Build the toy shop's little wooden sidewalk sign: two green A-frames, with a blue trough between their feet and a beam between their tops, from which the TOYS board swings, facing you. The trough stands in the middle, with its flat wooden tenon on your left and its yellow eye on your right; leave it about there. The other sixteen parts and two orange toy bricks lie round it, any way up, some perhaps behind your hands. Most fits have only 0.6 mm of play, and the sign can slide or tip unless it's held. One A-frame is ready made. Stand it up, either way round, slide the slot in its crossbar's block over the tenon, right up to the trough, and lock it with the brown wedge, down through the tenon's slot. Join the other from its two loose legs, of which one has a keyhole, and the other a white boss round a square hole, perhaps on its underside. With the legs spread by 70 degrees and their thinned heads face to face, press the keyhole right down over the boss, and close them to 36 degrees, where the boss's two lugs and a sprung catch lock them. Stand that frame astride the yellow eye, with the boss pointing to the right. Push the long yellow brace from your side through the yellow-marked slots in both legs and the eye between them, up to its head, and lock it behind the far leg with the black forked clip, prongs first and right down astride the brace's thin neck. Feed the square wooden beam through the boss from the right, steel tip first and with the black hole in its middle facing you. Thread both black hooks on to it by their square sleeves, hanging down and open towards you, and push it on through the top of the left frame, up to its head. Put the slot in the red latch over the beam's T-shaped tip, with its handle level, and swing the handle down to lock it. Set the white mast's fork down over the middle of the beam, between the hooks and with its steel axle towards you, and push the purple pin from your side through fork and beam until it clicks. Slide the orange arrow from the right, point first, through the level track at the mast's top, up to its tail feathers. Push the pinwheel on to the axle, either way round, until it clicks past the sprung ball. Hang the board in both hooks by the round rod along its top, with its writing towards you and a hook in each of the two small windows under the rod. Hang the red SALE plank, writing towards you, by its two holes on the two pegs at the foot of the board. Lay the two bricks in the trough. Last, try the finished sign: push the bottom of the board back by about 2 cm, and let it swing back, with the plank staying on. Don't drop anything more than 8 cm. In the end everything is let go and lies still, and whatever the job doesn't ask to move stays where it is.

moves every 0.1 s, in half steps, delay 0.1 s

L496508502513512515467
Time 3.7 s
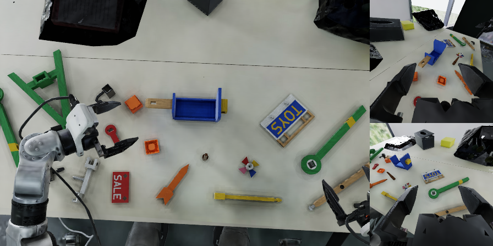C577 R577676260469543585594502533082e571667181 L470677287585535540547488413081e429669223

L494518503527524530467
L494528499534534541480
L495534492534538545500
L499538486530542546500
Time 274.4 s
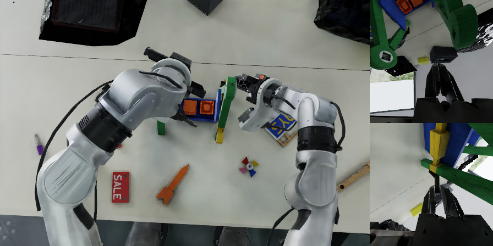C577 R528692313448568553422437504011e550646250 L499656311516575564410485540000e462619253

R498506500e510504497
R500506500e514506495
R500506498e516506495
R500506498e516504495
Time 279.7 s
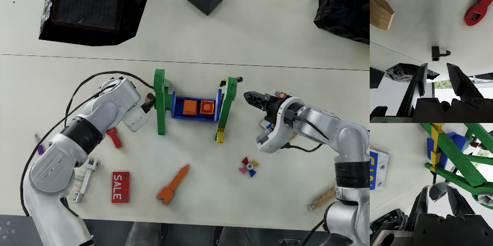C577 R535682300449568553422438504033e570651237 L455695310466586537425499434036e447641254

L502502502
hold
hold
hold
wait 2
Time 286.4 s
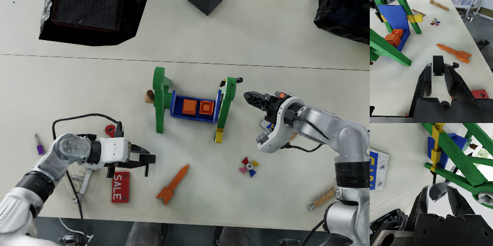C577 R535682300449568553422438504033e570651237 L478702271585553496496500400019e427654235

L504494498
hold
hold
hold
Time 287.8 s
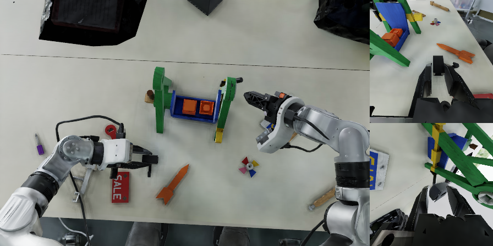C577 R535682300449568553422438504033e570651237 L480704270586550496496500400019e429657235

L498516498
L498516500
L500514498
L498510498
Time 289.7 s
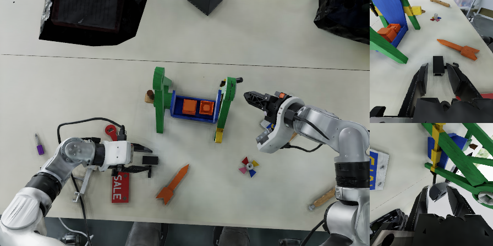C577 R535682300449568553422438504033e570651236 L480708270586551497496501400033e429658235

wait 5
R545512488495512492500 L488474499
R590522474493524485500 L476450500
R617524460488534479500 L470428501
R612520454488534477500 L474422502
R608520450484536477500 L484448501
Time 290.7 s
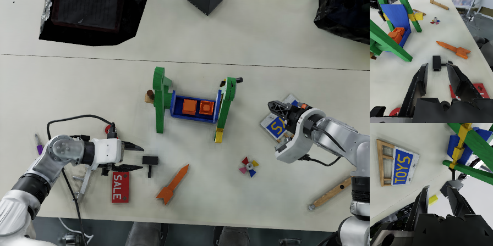C577 R552687294465576555418447520033e575650229 L474700270585553497496501400033e427653233

R608522446482538477500 L496474502
R610524448482542475500 L504490502
R612526448483546471500 L502492504
R614526452483548469500 L502492504
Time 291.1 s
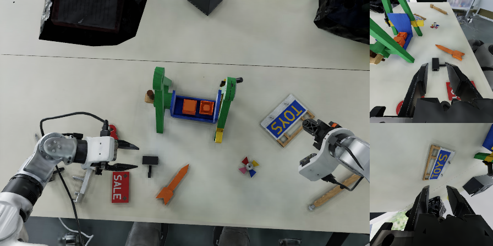C577 R572692284491586551418464546033e580647220 L473696270585552497496501400033e425650232

R618526451485548467500 L500494504
R622528449485548467500 L500496504
R625532443485548465500
R619526441485544467500
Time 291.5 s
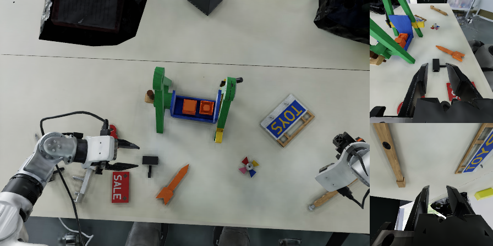C577 R590697275519589541430484569033e582646214 L473696270586551497496501400033e425650232

R613522442487542467500
R584514454490530475500
R559508467494520482500
R534502481497510490500
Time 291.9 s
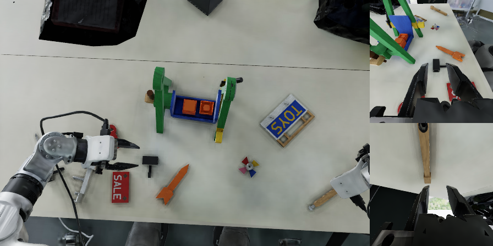C577 R605700268539587530444497583033e582646212 L473695271586551497496501400033e425650232

R523500486497506492500e500508496
R515500491497502494500
R512498495
R512496497
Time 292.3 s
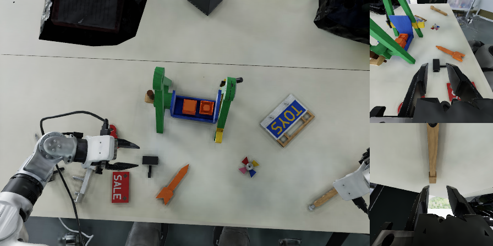C577 R607701267542586528446499584033e582647212 L473695271586551497496501400033e425650232

R511498493
R508500495
R506500495
hold
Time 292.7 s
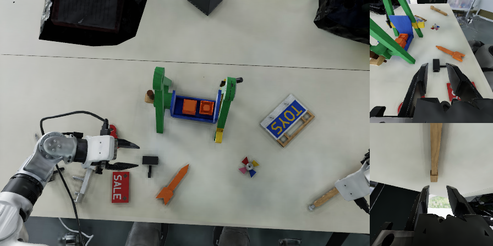C577 R608701266543586527446500584033e582647212 L473695271586551497496501400033e425650232

hold
hold
hold
R508512499500502500500
R516524501500504498500
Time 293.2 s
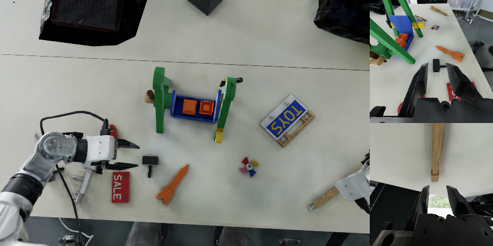C577 R609701266544586527446501584033e582647212 L473695271586551497496501400033e425650232

R518534502
R514532503
R512528503
R506516501
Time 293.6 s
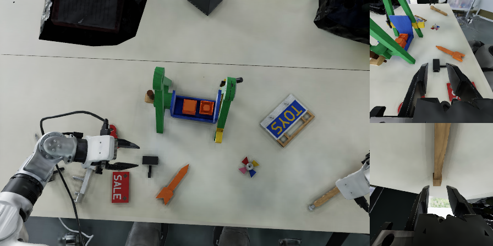C577 R611705266545585526448501585033e581650214 L473695271586551497496501400034e425650232

R504516502
R502514502
R502518504
R502518504
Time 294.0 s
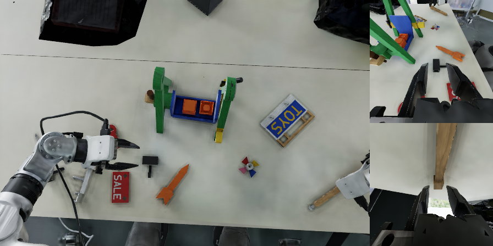C577 R612708267545585526448501586033e581652215 L473695271586551497496501400034e425650232

R502520504
R502514502
R500508500
hold
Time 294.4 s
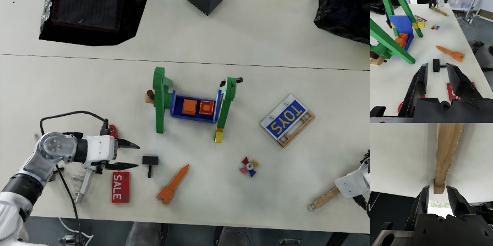C577 R613710267545585526448501586033e580653216 L473695271586551497496501400034e425650232

R496504502
R496504500
R496504500
hold
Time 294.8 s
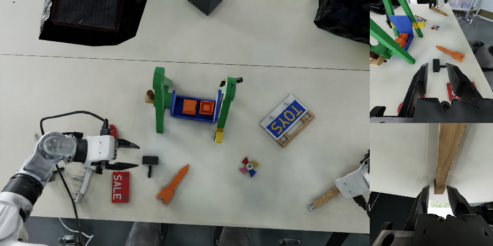C577 R613711267545585526448501586033e580653216 L473695271586551497496501400034e425650232

hold
R500500500498500500466
R500500500498500500466
R498502500500500500480
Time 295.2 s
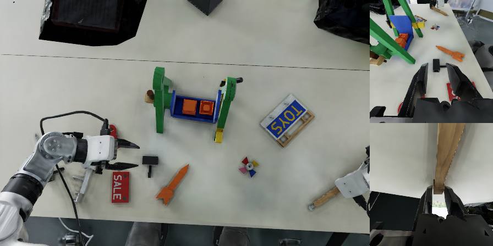C577 R613711267545585526448502585019e580653216 L473695271586551497496501400034e425650232

R500500500500500500483
R500500500500500500483
R500502498498500500483
hold
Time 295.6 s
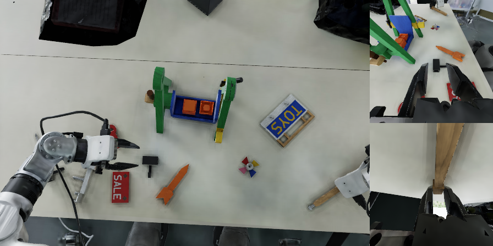C577 R613711267545585526448501585018e580653216 L473695271586551497496501400034e425650232

hold
hold
hold
R496472498
R492444497
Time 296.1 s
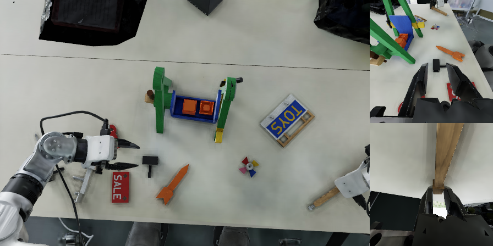C577 R613710267546585525448503585018e580653216 L473695271586551497496501400034e425650232

R467434517513490511490
R443444539524482518490
R417448556534470527490
R400440569543464532490
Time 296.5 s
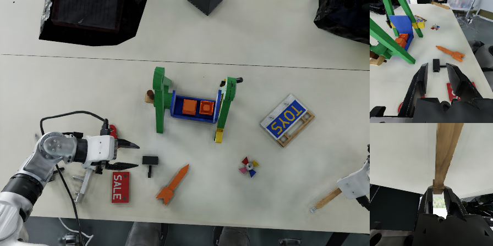C577 R608702269539586533442495582018e582648213 L473695271586551497496501400034e425650232

R393434566551460532490
R389434562553458531490
R391440562559464531490
R392442570563470533490
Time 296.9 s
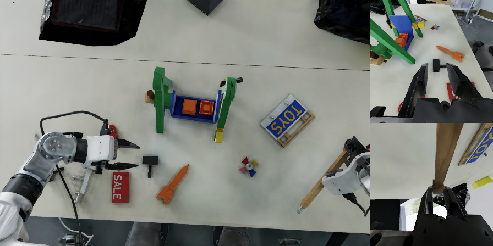C577 R590695277512580559430464562018e583645208 L473695271586551497496501400034e425650232

R402440573565480532490 L546484500497486484493
R408434578567488532490 L591466502493474466493
R417424580567496534490 L626456495486464457495
R419418579565500534490 L632458494482460457500
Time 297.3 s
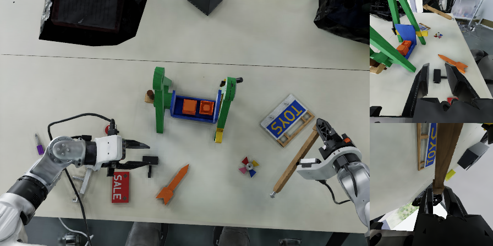C577 R572689290489554584436432535018e582651207 L482692271591542505506499400028e425651232

R420402577565502534490 L638464492481458462500
R418398571561504537490 L636472494479456466500
R450430543540504523490 L628474497479452472500
R479460518521504508490 L618476500480450476500
